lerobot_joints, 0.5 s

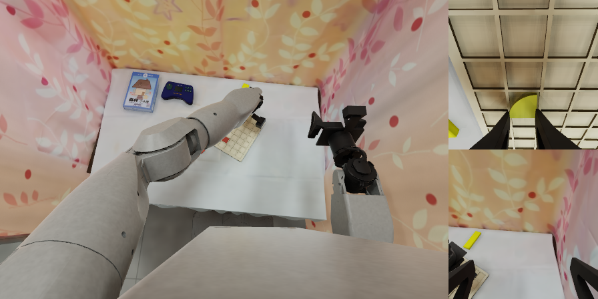R joints 31 -3 -3 126 -4 -27 0, 442 -248 351, 92 -1 -38, -1 -100 0, 89. L joints 42 3 -80 -37 -43 14 57, 589 -3 25, 13 17 -98, -85 53 -2, 23. Torso joints -70. Base. Head 0 74. Camera 159 59 942, 28 0 -96, 1 -100 0
{"right_j1.pos": 31.1, "right_j2.pos": -3.0, "right_j3.pos": -3.1, "right_j4.pos": 125.9, "right_j5.pos": -3.8, "right_j6.pos": -27.3, "right_j7.pos": 0.5, "right_grip.pos": 99, "left_j1.pos": 42.0, "left_j2.pos": 3.3, "left_j3.pos": -80.2, "left_j4.pos": -36.8, "left_j5.pos": -43.4, "left_j6.pos": 14.3, "left_j7.pos": 57.0, "left_grip.pos": 26, "t1.pos": -70.3, "forward.pos": 0.0, "left.pos": 0.0, "turn_left.pos": 0.0, "pan.pos": 0.0, "tilt.pos": 73.7}

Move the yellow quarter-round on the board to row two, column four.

{"right_j1.pos": 31.1, "right_j2.pos": -3.0, "right_j3.pos": -3.1, "right_j4.pos": 125.9, "right_j5.pos": -3.8, "right_j6.pos": -27.3, "right_j7.pos": 0.5, "right_grip.pos": 99, "left_j1.pos": 41.8, "left_j2.pos": 3.5, "left_j3.pos": -80.2, "left_j4.pos": -37.0, "left_j5.pos": -43.4, "left_j6.pos": 14.8, "left_j7.pos": 57.2, "left_grip.pos": 33, "t1.pos": -70.3, "forward.pos": 0.0, "left.pos": 0.0, "turn_left.pos": 0.0, "pan.pos": 0.0, "tilt.pos": 73.6}
